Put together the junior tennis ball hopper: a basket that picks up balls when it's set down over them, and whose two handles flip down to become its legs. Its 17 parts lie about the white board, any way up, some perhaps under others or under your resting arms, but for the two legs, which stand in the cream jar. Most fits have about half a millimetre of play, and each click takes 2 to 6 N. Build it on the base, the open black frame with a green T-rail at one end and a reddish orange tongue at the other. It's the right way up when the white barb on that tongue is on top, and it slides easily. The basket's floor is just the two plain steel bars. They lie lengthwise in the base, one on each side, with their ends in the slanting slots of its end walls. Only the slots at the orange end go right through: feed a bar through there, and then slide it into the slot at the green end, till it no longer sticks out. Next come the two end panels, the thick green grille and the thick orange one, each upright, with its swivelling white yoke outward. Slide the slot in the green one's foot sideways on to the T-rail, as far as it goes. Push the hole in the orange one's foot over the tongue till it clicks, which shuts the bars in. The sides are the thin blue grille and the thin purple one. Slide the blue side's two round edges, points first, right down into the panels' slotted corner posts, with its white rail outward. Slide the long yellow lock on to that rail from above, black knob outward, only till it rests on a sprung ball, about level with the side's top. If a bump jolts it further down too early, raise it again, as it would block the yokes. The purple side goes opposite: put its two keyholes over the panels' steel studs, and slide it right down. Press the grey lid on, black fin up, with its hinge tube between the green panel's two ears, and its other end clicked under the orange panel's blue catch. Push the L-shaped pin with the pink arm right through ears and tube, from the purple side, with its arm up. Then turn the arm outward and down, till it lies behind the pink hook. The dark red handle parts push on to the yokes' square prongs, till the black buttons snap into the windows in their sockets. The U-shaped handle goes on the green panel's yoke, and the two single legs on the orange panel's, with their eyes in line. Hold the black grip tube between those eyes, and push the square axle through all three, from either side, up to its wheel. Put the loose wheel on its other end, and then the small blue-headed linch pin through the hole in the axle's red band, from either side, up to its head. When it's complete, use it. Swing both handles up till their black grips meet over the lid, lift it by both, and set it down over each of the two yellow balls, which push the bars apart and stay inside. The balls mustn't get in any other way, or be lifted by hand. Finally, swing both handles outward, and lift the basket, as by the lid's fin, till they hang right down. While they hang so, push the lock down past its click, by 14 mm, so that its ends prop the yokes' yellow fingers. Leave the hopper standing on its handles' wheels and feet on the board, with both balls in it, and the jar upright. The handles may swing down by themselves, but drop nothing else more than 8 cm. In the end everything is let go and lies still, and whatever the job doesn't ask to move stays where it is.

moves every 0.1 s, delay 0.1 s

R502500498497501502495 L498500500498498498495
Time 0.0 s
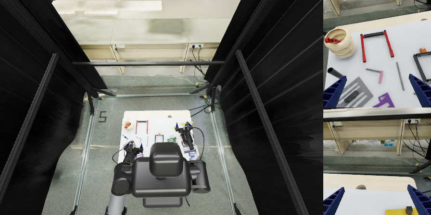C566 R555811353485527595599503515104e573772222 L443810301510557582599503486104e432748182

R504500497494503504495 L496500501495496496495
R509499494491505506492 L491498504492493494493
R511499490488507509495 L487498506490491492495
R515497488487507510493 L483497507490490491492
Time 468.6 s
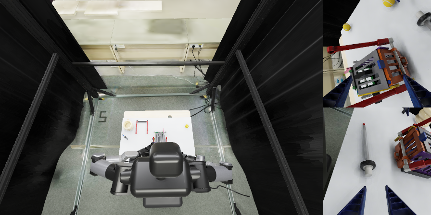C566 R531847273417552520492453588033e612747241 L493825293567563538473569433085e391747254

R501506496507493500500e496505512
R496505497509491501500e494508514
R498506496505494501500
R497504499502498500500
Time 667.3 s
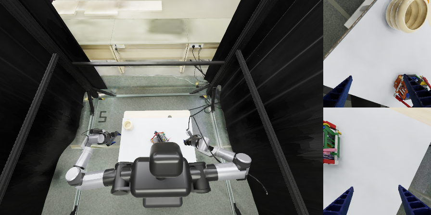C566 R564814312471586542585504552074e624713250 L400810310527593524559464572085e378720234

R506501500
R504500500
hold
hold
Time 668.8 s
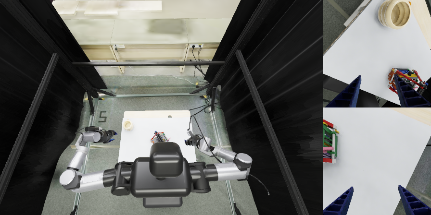C566 R567815312471586542585503552074e625711250 L400790310527593524559464572053e377710232

L500475501500500500486
L501488499500500500493
L500496500
hold
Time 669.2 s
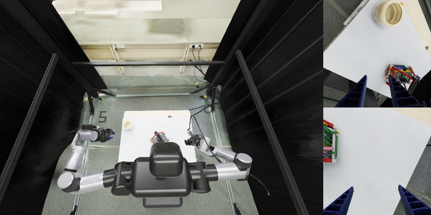C566 R567815312471586542585503552074e625711250 L400781310527593524559464572038e377707231

hold
hold
L501501500e500501500
L503502500499499498500e500504501
L508503501499498497500e500508501
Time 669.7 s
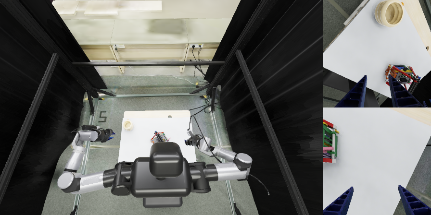C566 R567815312471586542585503552074e625711250 L400782310527593524559464572038e377708231

L513504502499496495500e500512502
L519505503498496493500e501516503
L524506504497496492500e501520506
L530507506497495491500e502523508
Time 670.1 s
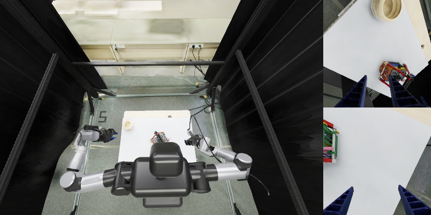C566 R567815312471586542585503552074e625711250 L407784311534591523551462577038e377713232

L537507506496496490500e503526511
L544506506496498490500e505528515
L551504508495499489500e507529520
L558502507494500489500e510529526
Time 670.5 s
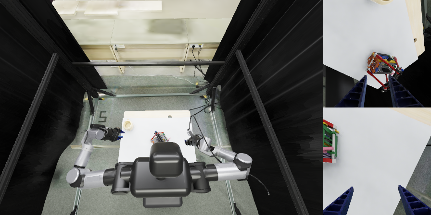C566 R567815312471586542585503552074e625711250 L422787314545587520540460582038e379724237

L564500507493502490500e513529531
L570497504493505490500e516527536
L573493501493507492500e520524540
L574491496493509494500e524520544
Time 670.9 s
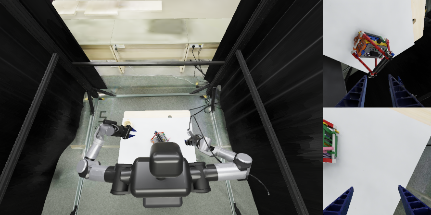C566 R567815312471586542585503552074e625711250 L449787316558581510537463585038e384736251

L574488491493511496500e527514547
L572487486494512499500e531508549
L568486482495513503500e535503550
L562487477496514506500e538497549
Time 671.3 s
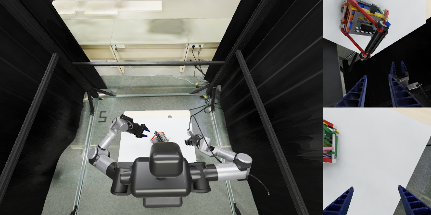C566 R567815312471586542585503552074e625711250 L476783314563578495545469584038e393741267

L555489474499515508500e540490546
L546492472501515510500e541485542
L538494471502514512500e542481539
L530497473504512514500e543477534
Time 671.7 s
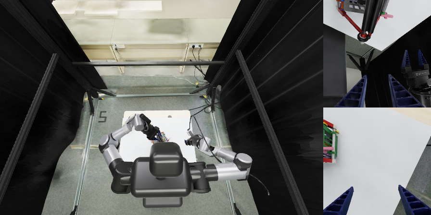C566 R567815312471586542585503552074e625711250 L501779303549585479566481573038e411737289

L521500476507511515500e542474529
L514503480509510515500e540473524
L508504484509509515500e538473519
L503505488510508514500e536473515
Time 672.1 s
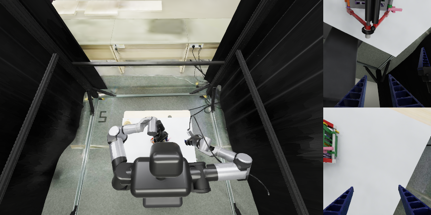C566 R567815312471586542585503552074e625711250 L510779293526595481578491562038e428728301

L500505494511506513500e532474511
L498504496510505512500e529477507
L497503499509504510500e524480505
L496503501508502508500e518484503
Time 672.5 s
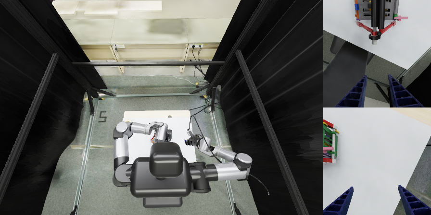C566 R567815312471586542585503552074e625711250 L510781290507599492584499555038e440718305

L497502502506501506500e513488501
L498501501504502503500e508493501
Le503497500
hold
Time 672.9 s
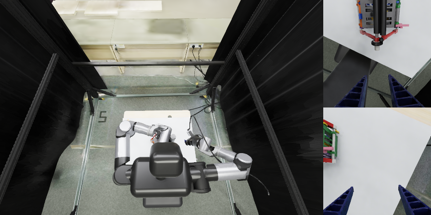C566 R567815312471586542585503552074e625711250 L509782291500600499585501553038e445714306

hold
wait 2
L500509500
L500518500
L500529498
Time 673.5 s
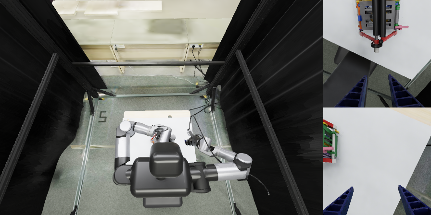C566 R567815312471586542585503552074e625711250 L509784291499600501585500553038e445715306

L500535499e500511499
L499532498e500509499
L499527500
L500523499
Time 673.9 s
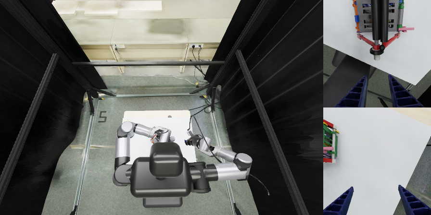C566 R567815312471586542585503552074e625711250 L509796291499600500585500553038e445719306

L500519498
L500516498
L501513499
L501511499
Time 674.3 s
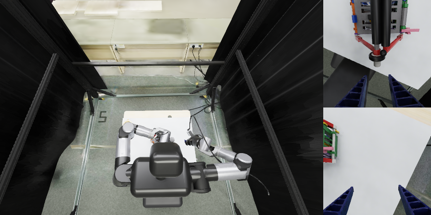C566 R567815312471586542585503552074e625711250 L509804291499600500585501553038e445723305

L501506499
L500505499
L501506499
L500507499
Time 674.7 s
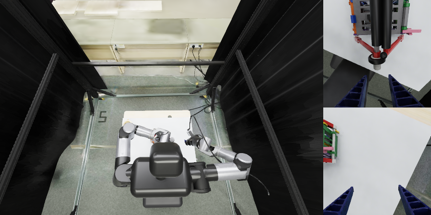C566 R567815312471586542585503552074e625711250 L509806291499600500585501553038e445725304

L500506499
L501506499
L501505499
L501503499
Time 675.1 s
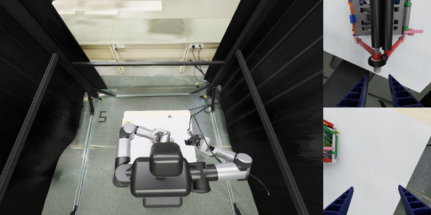C566 R567815312471586542585503552074e625711250 L509808291499600500585501553038e445726304

hold
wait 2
L501503499
L501505498
L501504498
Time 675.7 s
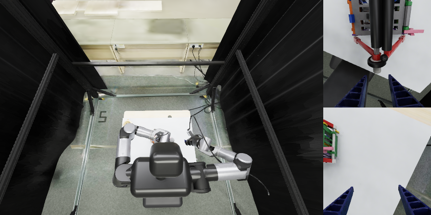C566 R567815312471586542585503552074e625711250 L509809291499600500585501553038e445726304

L501504498
L501505498
L501506497
L501504498
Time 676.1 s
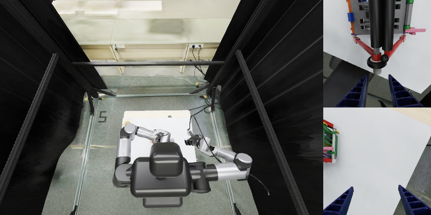C566 R567815312471586542585503552075e625711250 L510811290499600500585501553038e446727304

L500504499
L500505500
L500506500
L500504500
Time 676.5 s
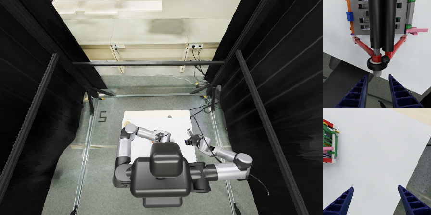C566 R567815312471586542585503552075e625711250 L510813290499600500585501553038e446728303

L500504499
L500505499
L500506499
L500505500
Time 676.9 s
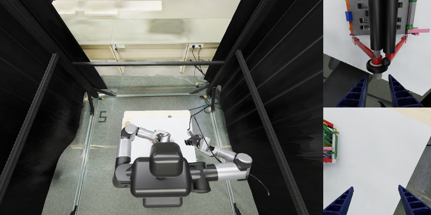C566 R567815312471586542585503552074e625711250 L510815290499600500585501553038e446729303

L500504500
L500505500
L500506499
L500505499
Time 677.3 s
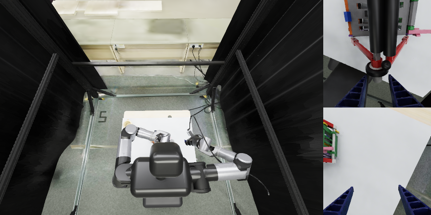C566 R567815312471586542585503552074e625711250 L510817290499600500585501553038e446730303

L501504500
L501503500
hold
hold
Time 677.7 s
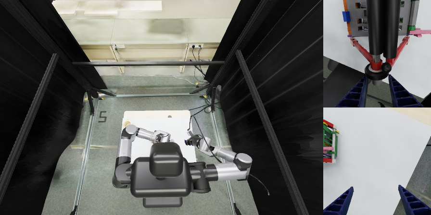C566 R567815312471586542585503552074e625711250 L510818290499600500585501553038e447731302

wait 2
L500500500500499500495
L500500500500499500495
L500500500500500500494
L500500500500500500494
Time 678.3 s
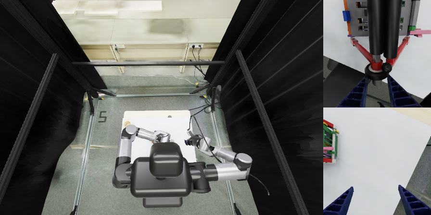C566 R567815312471586542585503552074e625711250 L510818290499600500584501553033e447731302

L500500500500500500494
L500500500500500500494
L500500500500500500494
L500500500500500500494
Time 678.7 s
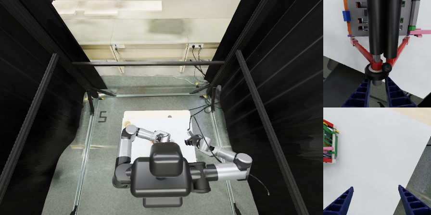C566 R567815312471586542585503552074e625711250 L510818290499600500585501553024e447731302

L500500500500500500494
L500500500500500500494
L500500500500500500494
L500500500500500500494
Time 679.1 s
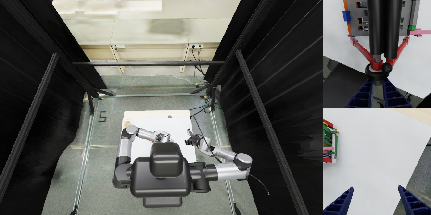C566 R567815312471586542585503552074e625711250 L510818290499600500585501553017e447731302

L500500500500500500495
L500500500500500500495
L500500500500500500507
hold
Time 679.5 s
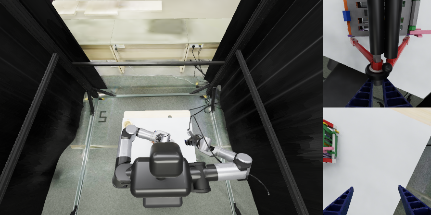C566 R567815312471586542585503552074e625711250 L510818290499600500585501553016e447731302

hold
hold
L493496496
L486493492
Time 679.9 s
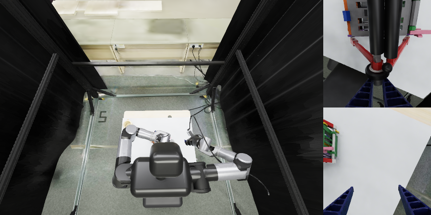C566 R567815312471586542585503552074e625711250 L510818290499600500585501553016e447731302

L476492487
L471492483
L475494485
L474498485
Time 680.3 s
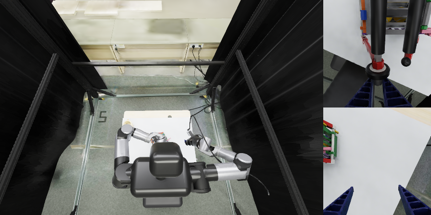C566 R567815312471586542585503552075e625711250 L501815284500600500584500554017e438730302

L469500482
L472501483
L473505484
L471508483
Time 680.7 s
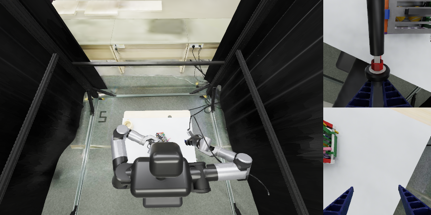C566 R567815312471586542585503552075e625711250 L491815278500600500585500553016e430730301

L474508484
L476511485
L485508491
L493504495
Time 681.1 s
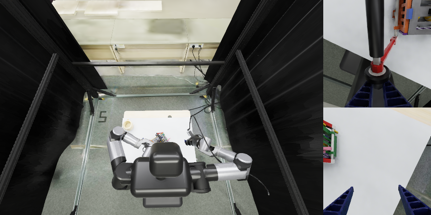C566 R567815312471586542585503552075e625711250 L482818272500600500585500553017e423731298

hold
hold
hold
hold
L495503498498500503514
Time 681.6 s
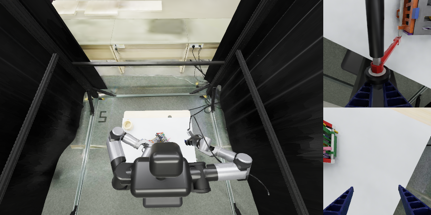C566 R567815312471586542585503552075e625711250 L481819271499600500585501553016e422732298

L491505495496500506500
L484510491494500511495
L478514489493500514494
L477520489493500514494
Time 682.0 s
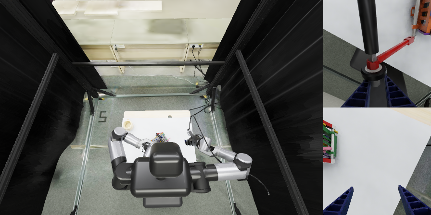C566 R567815312471586542585503552075e625711250 L476822268488599492584514553022e425733298

L476524489493500513495
L479527490495500509500
L481529491498499505500
L487522493
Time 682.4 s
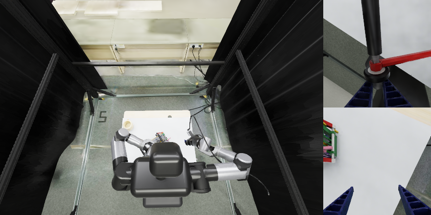C566 R567815312471586542585503552075e625711250 L467832263474595484581531550017e428739296

L490523494e491519486
L491530495e490523482
L490525494
L493525496
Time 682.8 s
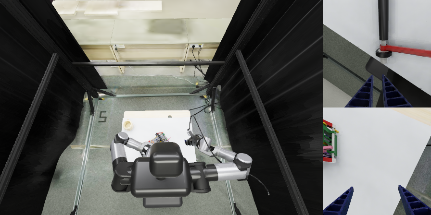C566 R567815312471586542585503552075e625711250 L464843260473595483580531551016e425747291

L496531497
L496527498e498519483
L498519500e497517484
L500511499
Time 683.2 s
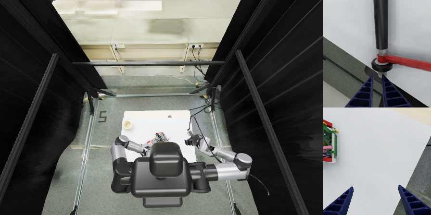C566 R567815312471586542585503552075e625711250 L462854259473595483581531550016e425752286

L498508500
L499504500500500500495
L499502500500500500495
L500501500500500500495
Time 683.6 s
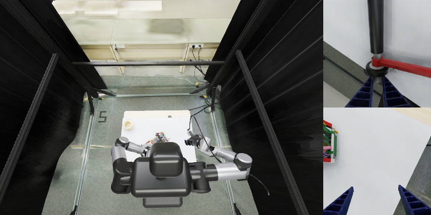C566 R567815312471586542585503552075e625711250 L462856259473595483580532551016e425755284

L499501501500500500507
L499501501
L499501500500500500514
L499501500500500500513
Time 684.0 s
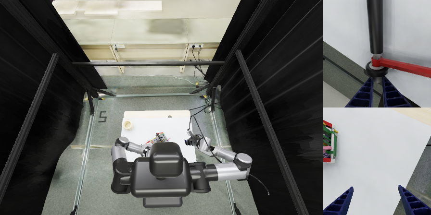C566 R567815312471586542585503552075e625711250 L463856259474595483580531551018e426755284

L499500500500500501508
hold
Le498502497
Le497502497
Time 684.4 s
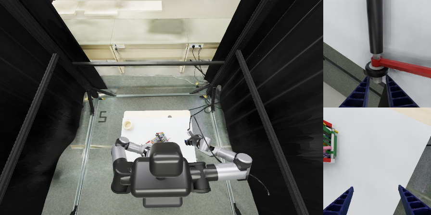C566 R567815312471586542585503552075e625711250 L463857259473595483580531550028e426755284

hold
L498499501
L501489503
L505478505
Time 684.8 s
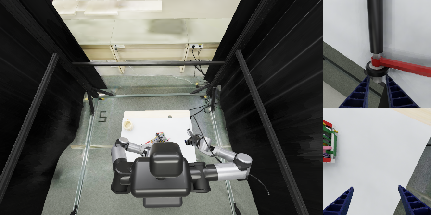C566 R567815312471586542585503552075e625711250 L463856259473595483580532551028e425755284

L508473507
L508473506
L505484504
L501495502
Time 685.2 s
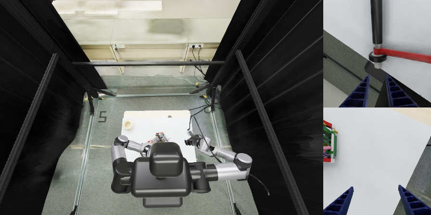C566 R567815312471586542585503552075e625711250 L465847261473595483580532551028e425752286

L498499501
hold
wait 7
R488499500499500499493 L494493508501499498500
R477498501498500499493 L488487516502498496500
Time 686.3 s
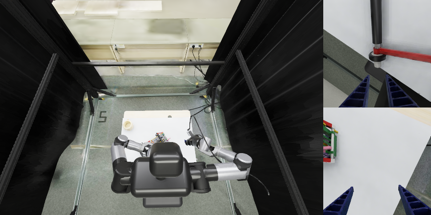C566 R566815312472587541586503552073e624713251 L465845262473595483580531551028e424750287

R465495503499499500488 L484484521502498496500
R464495501498500499491 L483482522502498496500
R461494501498499499495 L483482524503498496500
R473495502 L490488516502499497500
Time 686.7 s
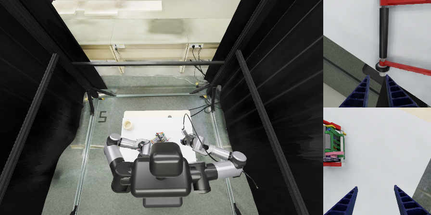C566 R554814312474589538586503551061e621724255 L457839270479597486580526554028e413742287

R473496502500499500492 L489488516501499498500
R469496501499500498492 L485484520501499497500
R461494502499499499495 L482482526503498497500
R474496502 L489488516
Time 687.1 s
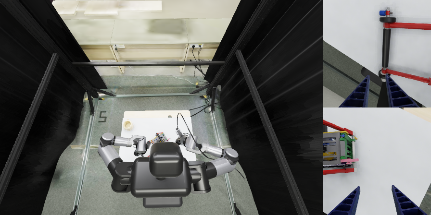C566 R544813312476590537586502551053e616734261 L451833277482597487580522555028e405734287

R474496502499499500492 L489488516501499498500
R469496501498500499492 L485484520501499497500
R462495502499500499495 L481481527503498497500
R475497502 L489488517502499498500
